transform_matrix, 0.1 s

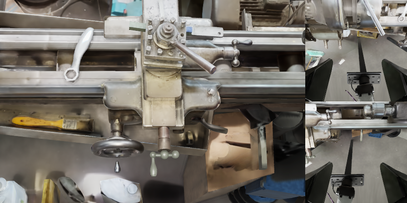R 277 -333 317, 49 -2 -87, -2 -100 2, 87. L 280 326 318, 49 -2 -87, -1 -100 1, 87. Camera 1 7 817, 33 -8 -94, -3 -100 8
right matrix: 0.873 -0.020 0.487 0.277 -0.009 -1.000 -0.025 -0.333 0.487 0.017 -0.873 0.317; gripper: 0.087
left matrix: 0.871 -0.008 0.492 0.280 -0.001 -1.000 -0.016 0.326 0.492 0.013 -0.870 0.318; gripper: 0.087

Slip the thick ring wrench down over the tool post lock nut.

right matrix: 0.880 -0.010 0.475 0.283 0.010 -0.999 -0.038 -0.322 0.475 0.038 -0.879 0.311; gripper: 0.047
